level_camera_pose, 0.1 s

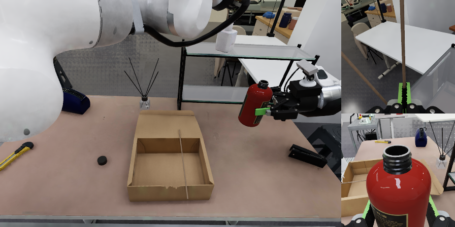R 279 334 476, -97 24 8, 9 0 100, 70. L 228 102 720, 65 31 69, 69 15 -71, 3. Camera 554, 3 62 78, 100 -4 0
R570583369403524508509500600070 L557525430565531569569515429003

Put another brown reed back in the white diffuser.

R570583369403524508509500600029 L557525430565531569569514429002
